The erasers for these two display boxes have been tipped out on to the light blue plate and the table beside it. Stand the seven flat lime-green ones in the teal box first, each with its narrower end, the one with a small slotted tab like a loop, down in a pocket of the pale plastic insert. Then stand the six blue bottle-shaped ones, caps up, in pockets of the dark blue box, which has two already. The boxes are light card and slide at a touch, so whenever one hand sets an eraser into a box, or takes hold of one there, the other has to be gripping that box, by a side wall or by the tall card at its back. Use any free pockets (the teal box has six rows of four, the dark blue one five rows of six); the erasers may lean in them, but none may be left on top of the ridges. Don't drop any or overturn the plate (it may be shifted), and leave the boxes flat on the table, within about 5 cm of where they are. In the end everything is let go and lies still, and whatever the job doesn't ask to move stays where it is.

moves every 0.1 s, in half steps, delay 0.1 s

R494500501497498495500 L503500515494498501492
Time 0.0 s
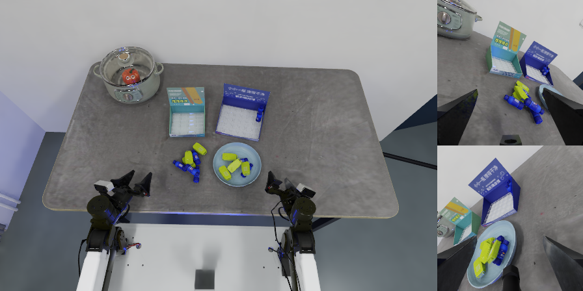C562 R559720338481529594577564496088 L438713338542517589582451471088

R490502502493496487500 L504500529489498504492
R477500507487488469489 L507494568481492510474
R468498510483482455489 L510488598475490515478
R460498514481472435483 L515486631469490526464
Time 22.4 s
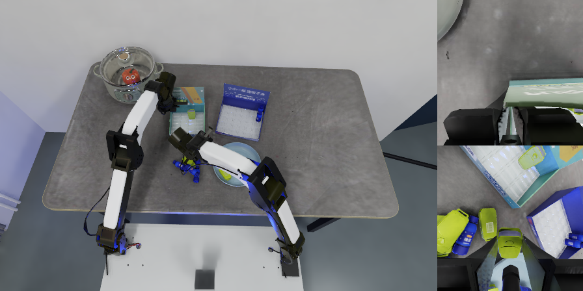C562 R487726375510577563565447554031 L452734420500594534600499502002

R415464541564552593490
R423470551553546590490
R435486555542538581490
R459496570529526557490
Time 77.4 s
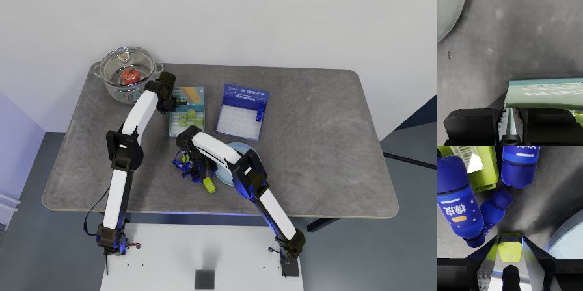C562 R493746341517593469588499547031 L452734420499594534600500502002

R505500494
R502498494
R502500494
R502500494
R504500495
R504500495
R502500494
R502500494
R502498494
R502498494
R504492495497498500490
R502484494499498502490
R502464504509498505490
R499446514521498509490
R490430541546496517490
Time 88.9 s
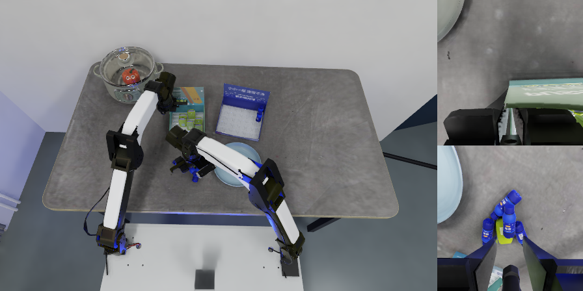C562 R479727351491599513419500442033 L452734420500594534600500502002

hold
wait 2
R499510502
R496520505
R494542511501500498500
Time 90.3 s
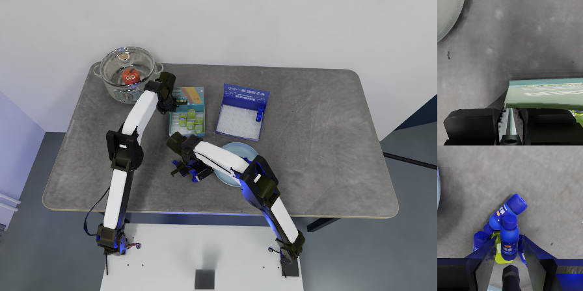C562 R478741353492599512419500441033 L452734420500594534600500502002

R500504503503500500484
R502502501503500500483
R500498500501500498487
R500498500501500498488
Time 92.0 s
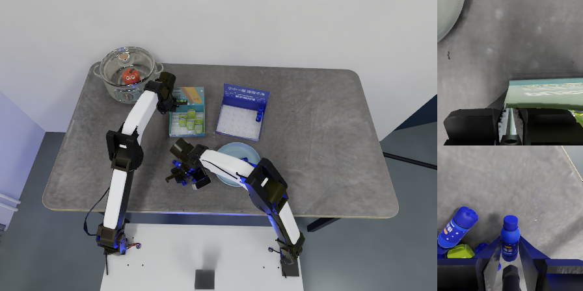C562 R467741342463593500423469444022 L452734420500594534600500502002

R490520500
R493512499
R494502501
R496502499
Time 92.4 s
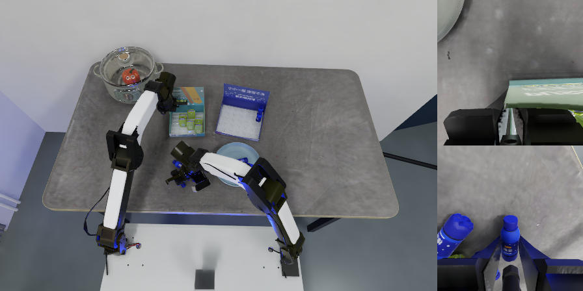C562 R466745342460592500424467444022 L452734420500594534600500502002

R496502499
R496500499
R496500499
R496500499
R496500499
R496500499
R496500499
R496500499
hold
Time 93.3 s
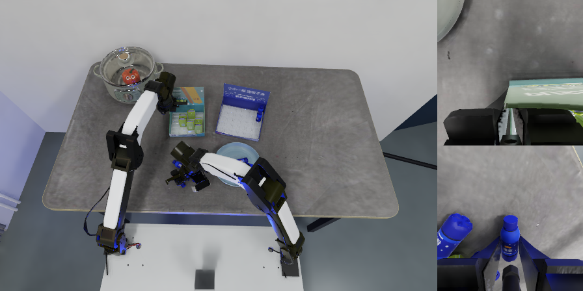C562 R466745342460592500424467444022 L452734420500594534600500502002

hold
hold
hold
R500500500500502500514
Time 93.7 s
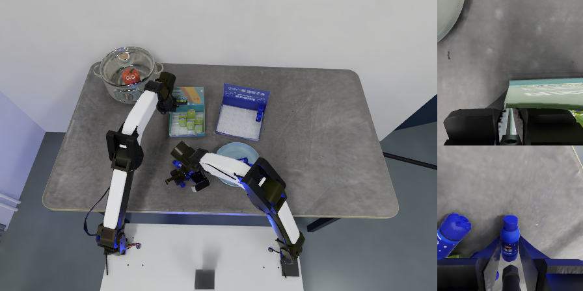C562 R466745342459591500424466444022 L452734420500594534600500502002

R500500500500502500505
R500496500500500500507
R502494501
R503480503500504497500
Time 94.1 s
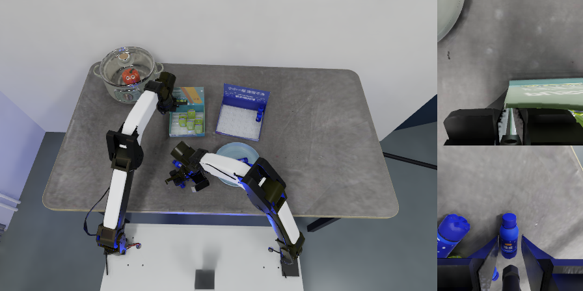C562 R465745342459591500424466445030 L452734420500594534600500502002

R505464504498508499500
R513452519497530500500 L500500500500500500514
R522444530495550503500 L500500500500500500507
R535448549489578507500 L500500500500500500509
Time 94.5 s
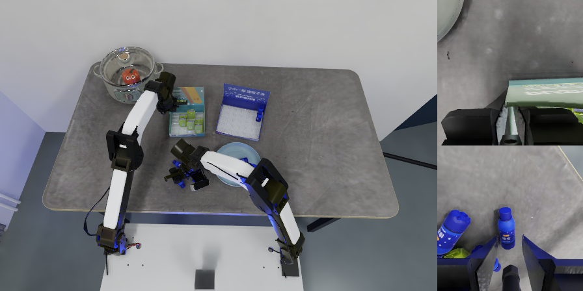C562 R467740343459591502419465454031 L452734420500594534600499502007

R544456559485598509500
R549464566483612515500 L498494499499500502507
R547464569482616522500 L498490496
R546460571483616530500 L496488489
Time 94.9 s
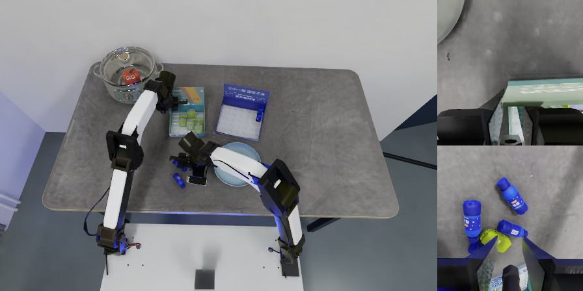C562 R474733353461590518410458511031 L453733421501594535600499502015

R546460571485616534500 L494490482
R544460569486616540495 L491478480
R544462569486616543495 L488472477
R544466569488612550500 L473462457497498500500
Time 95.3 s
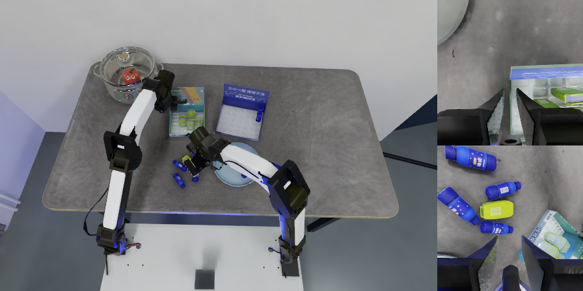C562 R482728364464586537449449569028 L452730418500594534600499502016

R547468569490610554500 L461456440495498496500
R546472571492608558500 L472460420486490486509
R544474569495608560500 L489470409475482477509
R544476569498606566500 L531502389452468466516
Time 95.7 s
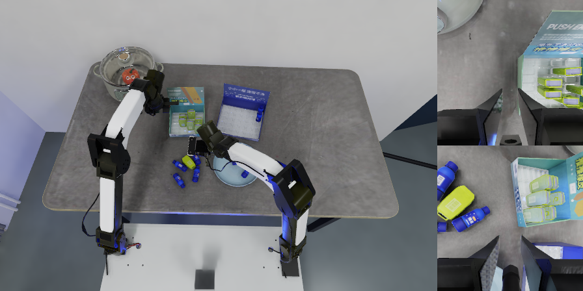C562 R491725376471579553519450585027 L446721406504595530600494507022

R546474571500604570500 L560520379436458461511
R547474572503602572500 L577536374424448464511
R547476572506600575500 L581546375418444467506
R544486572507590570500 L571548388424446479500
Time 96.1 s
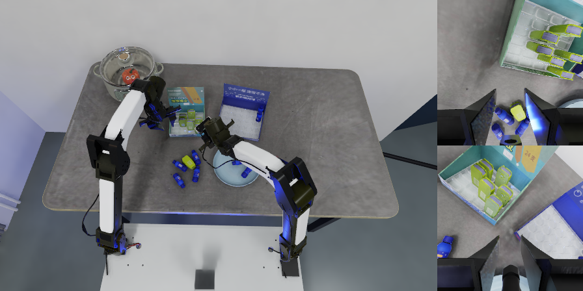C562 R499723387480570568581473552027 L457724386522597497591481538038

R545486575507582565500 L561544403430450487500
R539488576506560546500 L544534430448464494500
R533488573504542529500 L528524450463476498500
R524492556503524513500 L510512472480488499500
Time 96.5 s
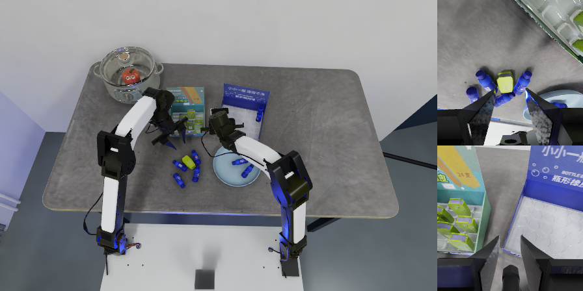C562 R506723400490565576599504510027 L467731372535589470575492565040

R517496539500512503500 L502506481489494501500
R509494520 L499502489493498502500
R507492511 L498500490
R503490505 L498500490
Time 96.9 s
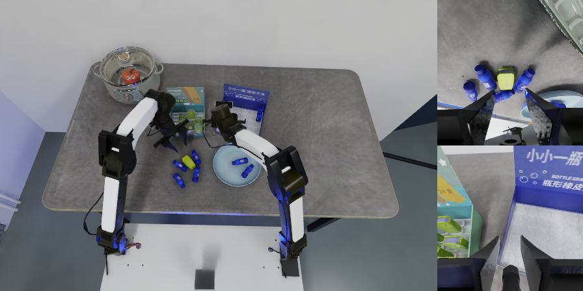C562 R509724406493565576600508503027 L468732370537587467572495569040

R502490507 L498502490
R502490507 L498502490
R502490507 L498502490
R502490507 L498502490
R502490507 L498502490
R502490507 L498502490
R503494505 L498502493
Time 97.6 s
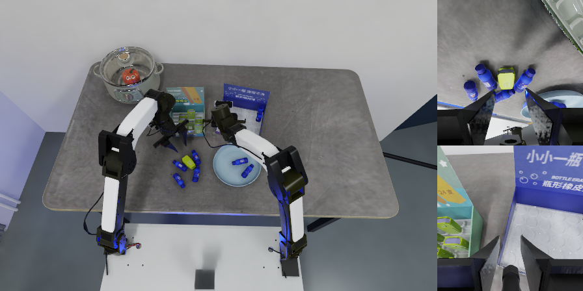C562 R509724406493565576600508503027 L468731370537587467572495569040

R505496504
R503496503
R503498503
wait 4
L503512497
L502524494500500503500
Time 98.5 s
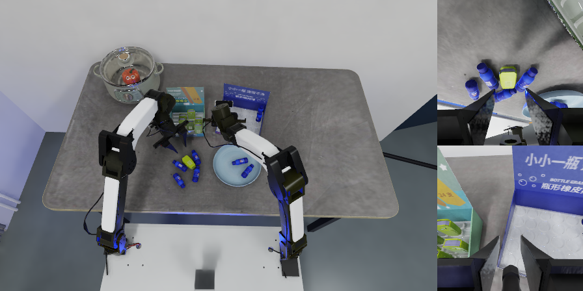C562 R509723407493564576600508502027 L468732369536587465573497569040

L509542492502500507500
L513554490504502508500
L516550490505502504500
L515542494
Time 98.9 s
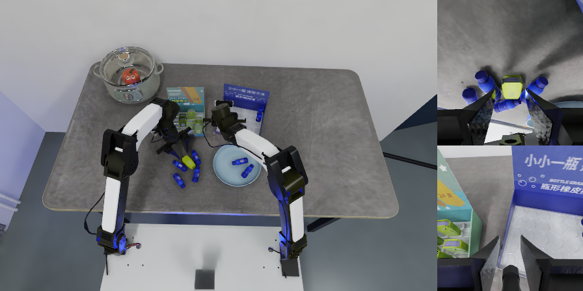C562 R509723407494564576600508502027 L470740365533587464573501568040

L511528499
L509516502
L506506502
L502502504
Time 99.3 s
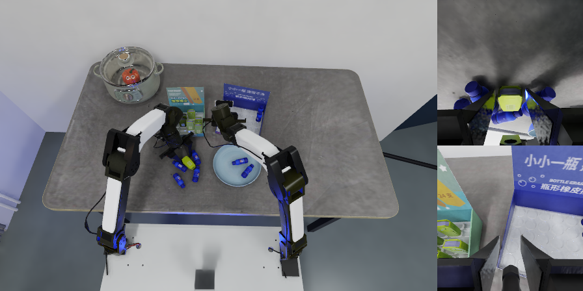C562 R509723407494564577600508502027 L472745364533588464573500568040

L502502504503500500486
L500502503503500500486
L500498503503500500484
L500498503504500501487
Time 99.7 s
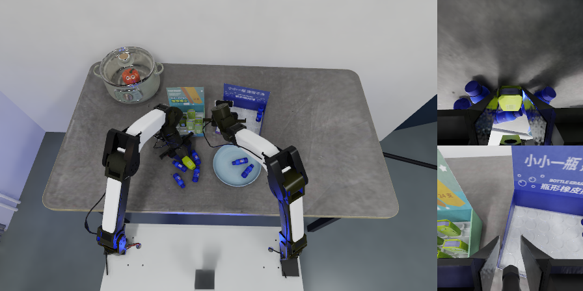C562 R509723407494564577600508502027 L472745364533587464573500568032

L500498503503500500488
L500498503502500501488
L499498504
L499498504
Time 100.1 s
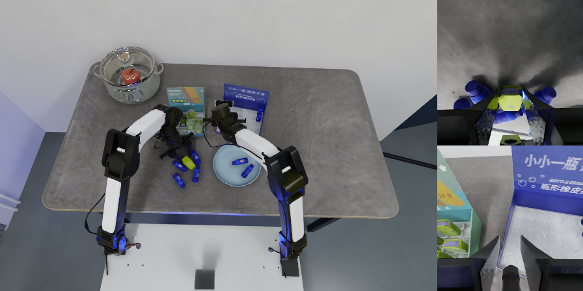C562 R509723407494564577600508502027 L472745364533588465573500568031

hold
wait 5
R496500502 L500490500
R492502504498500499500 L500482500
R489502504 L490460502512504502490
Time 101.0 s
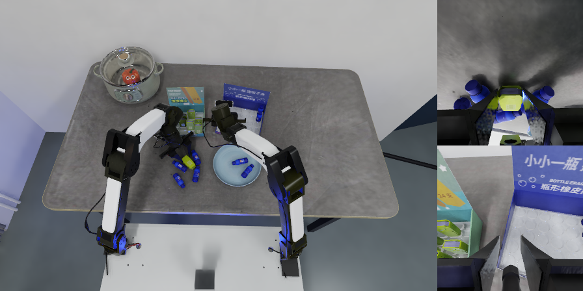C562 R509723407494564577600507502027 L472745364532588465573500568031

R486502501496500499500 L478442505523510503490
R467508509493498497500 L450424514549520509490
R448512517489498494500 L427420520568528514490
R432520520484498492500 L433438525565526515490
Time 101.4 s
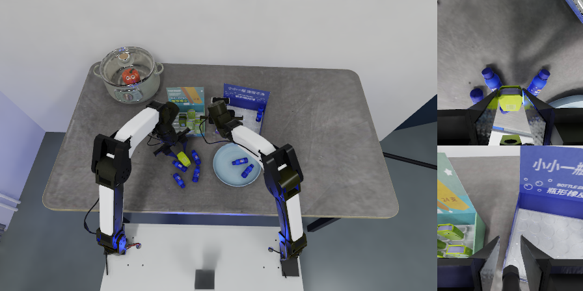C562 R505723410494565575600506502027 L466734364527594480578491562031

R428524522482500490500 L452460528552522512490
R440528520484502492500 L465478523541518513490
R454532519486502491500 L467474522541516513490
R476532517489502494500 L469468526543514514490
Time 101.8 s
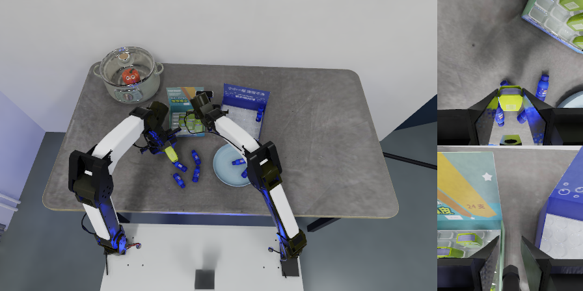C562 R492726416497571570600501503027 L456727367518598507586481547031

R489532514491502495500 L471470526543514514490
R496528515 L480476528541516516490
R500528516 L490478531541516516490
R503526515 L496478533541516516490
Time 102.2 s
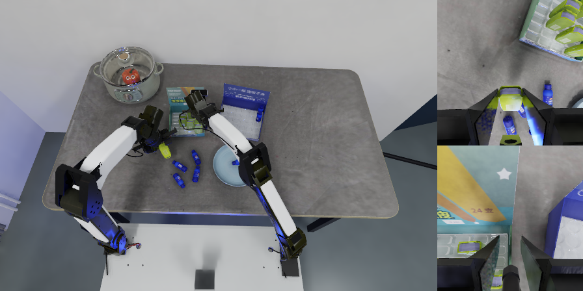C562 R489731420499573568600499503027 L451723369510596528592480535031

R501522511 L496476533543514517490
R499516507 L501476534543514517490
R497512503 L505476535541514516490
R498510499497498500487 L511480537541514516490
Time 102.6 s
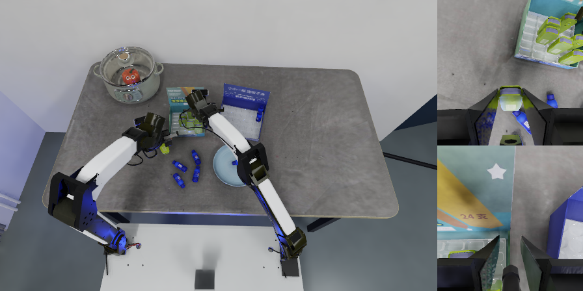C562 R489734423500574568600499501027 L450721373503588548596484522031

R498508496497498500487 L515482538543512514490
R498508496497498500486 L520480539541512513490
R497502497499498502493 L521478540541510513490
R497502497499498502495 L518480541537508512490
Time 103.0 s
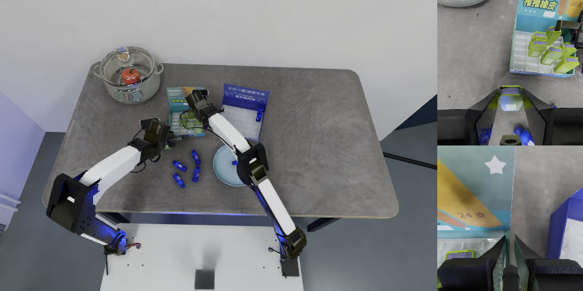C562 R489735423500574567600498502008 L453721378500576565599490512031

R498498499 L516484541534506509490
R497494500500500503496 L513486541529504508490
R500492500 L516486541528504507490
R500492500 L516488541526504506490
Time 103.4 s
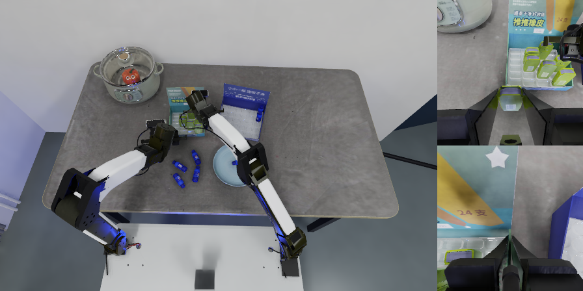C562 R489735423499574567600499502002 L455721384498565576600496507031

R500492500 L515488538526504506490
R500492500 L511496550522502505490
R500492500 L509504562520502504490
R500492500 L505502551514502501490
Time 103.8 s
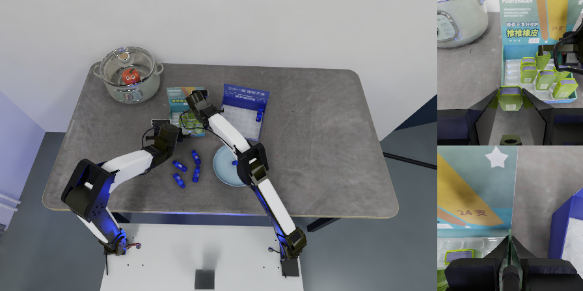C562 R489735423499574567600499502002 L457724391496556583600500504031

R500492500 L503494534511502499490
R500494500 L505486519510502498490
R500494500 L506486512508502496490
R500494500 L505486509507502498490
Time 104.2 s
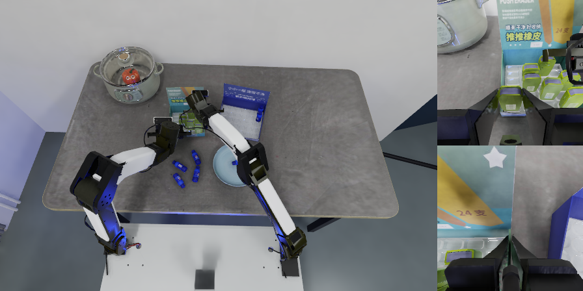C562 R489735423499574567600499502002 L457726396496554584600501504031

R500494500 L505486507505502497490
R500494500 L505486507505500497490
R500496500 L505486507505500497490
R500496500 L503486505505500497490
R500494500 L503488505505500497490
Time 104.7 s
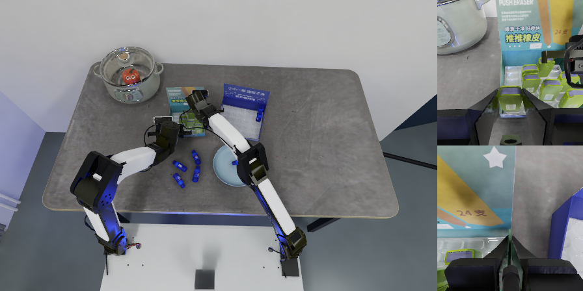C562 R489735423499574567600499502002 L457726396496553584600501504031

R500494500 L503488505505500497490
R500496500 L503488505505500497490
R500496500 L503488505505500497490
R500496500 L503488505505500497490
R498494499 L502490504
R500494500 L500492503
R500496500 L502494501
R500496500 L500496500
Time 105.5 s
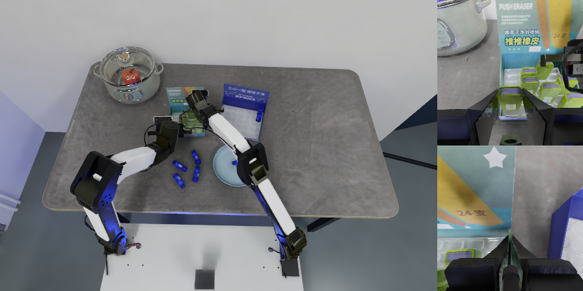C562 R489735423499574567600499502002 L458725397496552585600500504031

R500496500
R500496500
R500496500
R500496500
R500496500
R498496499
R500496500
R500496500
R500496500 L502506501
R497496500 L502512501
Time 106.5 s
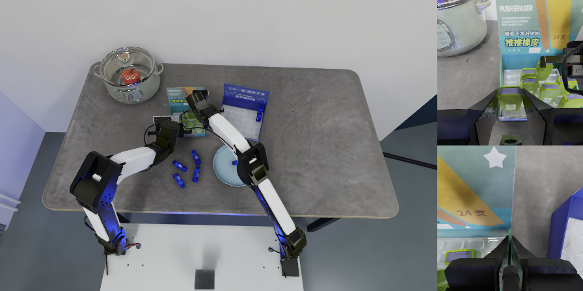C562 R489735422499574567600499502002 L458724397497551586600499504031

R497496500 L500524503497500500490
R497496500 L500534503
R499496502 L502534501
R499496502 L502528501497500500490
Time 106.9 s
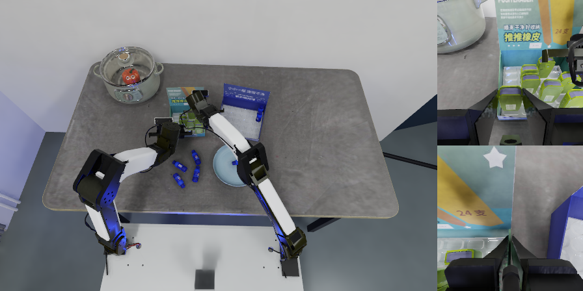C562 R489735422499575567600499502002 L458727397497552585600500504031

R497496500 L502522501
R497496500 L502522501
R499496502 L500518500
R497496500 L500514500
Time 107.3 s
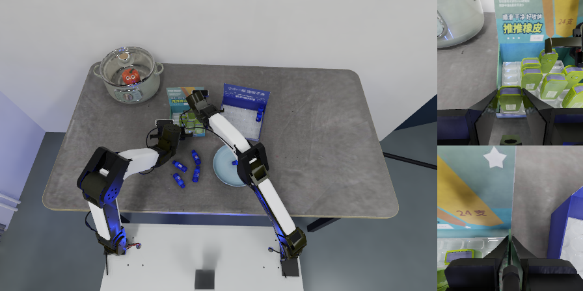C562 R489735422499575567600499502002 L458732397497553585600500504031

R497496500 L500508500
R499496502 L500506500
R499496502 L500506500
R497496500 L500506500
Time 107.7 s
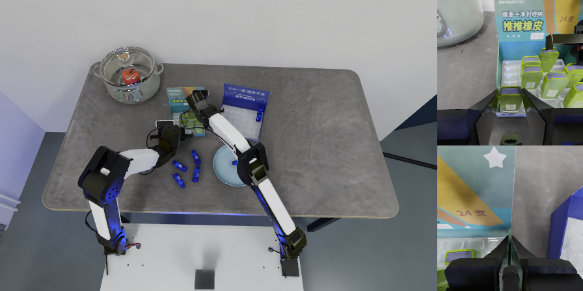C562 R489735422499575567600499502002 L458733397497553585600499504031

R499496502 L498506499
R497496500 L498504499
R497496500 L500504500
R497496500 L500504500
R499496502 L500504500
R499496502 L500504500
R497496500 L500504500
R497496500 L500504500
R497496500 L500504500
R497496500
R497496500
R499496502 L498502499499500502514
R499496502 L498502499499500502506
R497496500
hold
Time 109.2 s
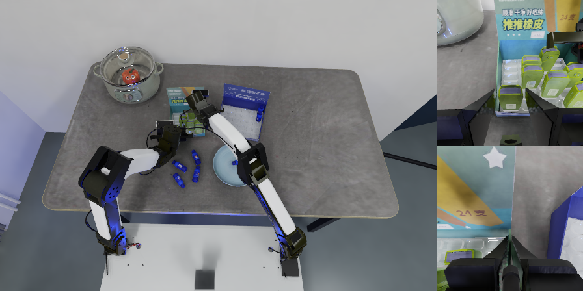C562 R489735422499575567600499502002 L458733397497553585600500504038

hold
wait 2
L500498500500500500507
L500498500500500500507
L501490493500500500506
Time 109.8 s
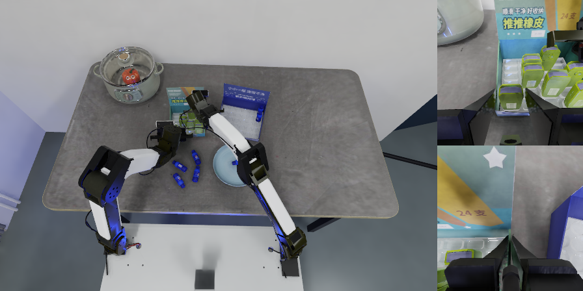C562 R489735422499575567600499502002 L458733397497554584600500504041

L500480487
R499498502500500500514 L503468464500498497500
R499498502500500500507 L509466445499498494500
R500504500500500500508 L527472432493494477500
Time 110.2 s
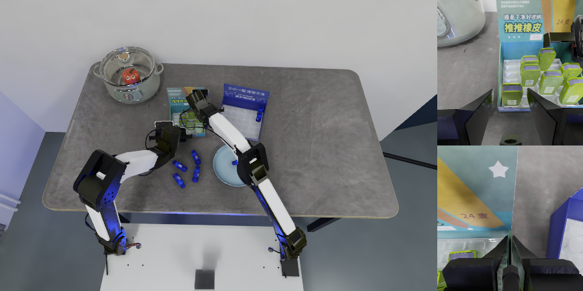C562 R489733423499574568600500502007 L459729393497554584600499504045

R502516494 L541478428488490461500
R503510490497498497506 L537490448485490462492
R503502484 L528502469486490470492
R501486470 L521506484487490474495
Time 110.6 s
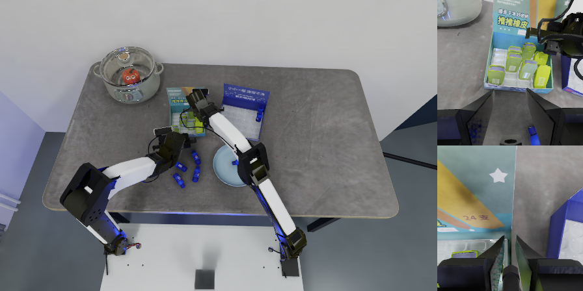C562 R489732422498573568600500502014 L465725382504559581598481510040

R498476458 L526500487489492476500
R508466439497500497500 L527498486491494477500
R521462427495502496500 L527498486491494477500
R553468425491506498500 L525498485489492478500
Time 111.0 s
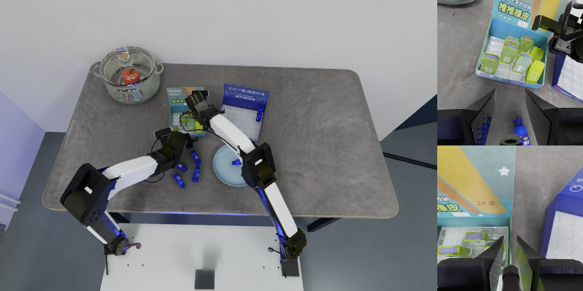C562 R490726414498574567600500503015 L469726380508563577593468517038

R577478428488510498500 L526496487488490477500
R609496442483512499508 L527498486488490477493
R627508451479514501508 L526500487488490477493
R640518454476514504506 L527504486485490477500
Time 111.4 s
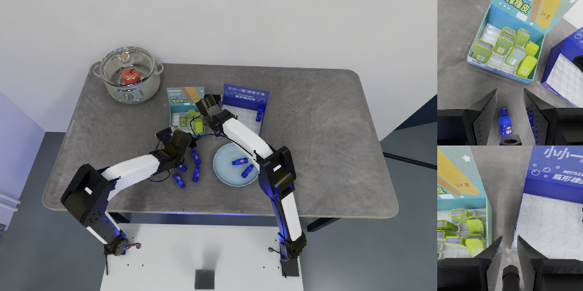C562 R504719401501578562600501497020 L474725378512567573587457525033

R640520452476514504500 L527502486485490477500
R636524451475512505500 L527502486485490477500
R634526449475512505500 L526502487484488479500
R625532457477510507500 L526504487484488479500
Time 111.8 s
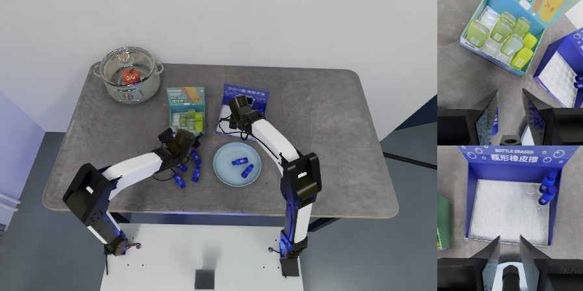C562 R531720394503585552599505485024 L478725376517572568578448535031

R613534466478510508500 L527504486484488479500
R580536493479506506500 L554506475466472462500
R554538516481502505500 L582508463447456444500
R521542538483498502500 L593516452433444440500
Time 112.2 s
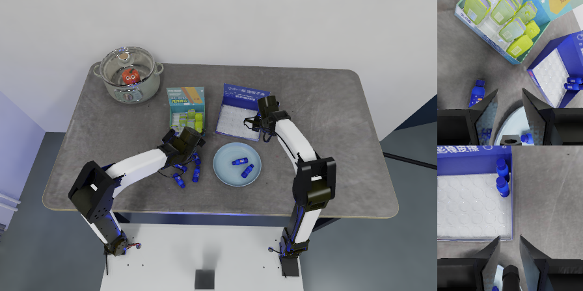C562 R550723392502590543597509477024 L487725373523577559561441553031

R506546543483498499500 L590522450426436445500
R495536532484496497500 L587524450421430454500
R499530517487498497500 L586522449421428461500
R502522501490498497500 L573522451427434472500
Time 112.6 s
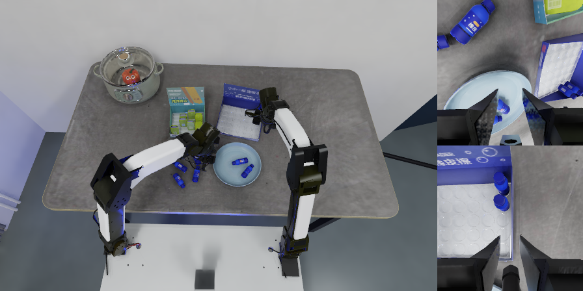C562 R551728401502592538597508476024 L505727366533588533515460591031

R503520493491498498500 L562520455434440480500
R504518488493498499500 L542516467449454490500
R503518490493498499500 L526512475465468495500
R503518490493498499500 L510510482482484500500
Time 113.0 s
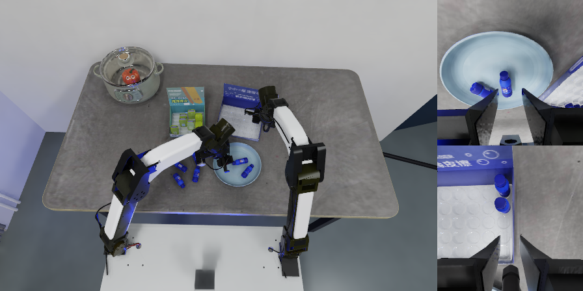C562 R551729402502593537597508476024 L516730361537592513479494598031

R503518490494498498500 L502506488490494502500
R503516490494498498500 L498506493495498503500
R503516490494498498500 L497506495
R503516490494498498500 L497506495
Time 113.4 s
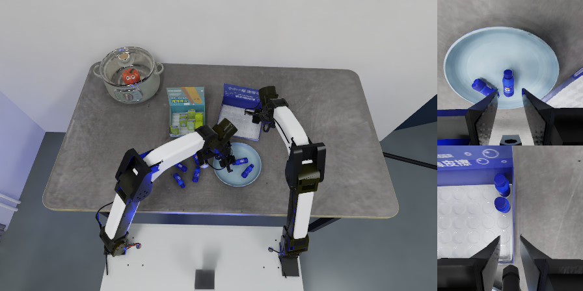C562 R551729402502593537597508476024 L517730360536593511474498597031

R503516490494498498500 L498506493
R503516490494498498500 L498506493
R503516490494498498500 L498506493
R503516490494498498500 L498506493
R503512493 L498506493
R502508494 L498506493
